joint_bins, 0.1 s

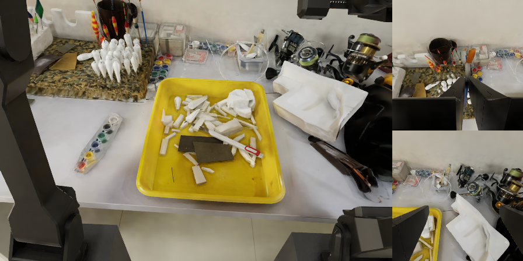R joints 1 70 75 -44 0 1, 352 -221 282, 77 2 -63, 2 -100 -1, 86. L joints -5 102 120 -63 -3 2, 460 200 330, 72 -1 -70, -7 -100 -6, 3. Camera -157 21 498, 69 0 -73, 3 -100 2

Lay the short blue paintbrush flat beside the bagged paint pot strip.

128 128 128 128 128 128 255 128 129 129 128 127 128 0
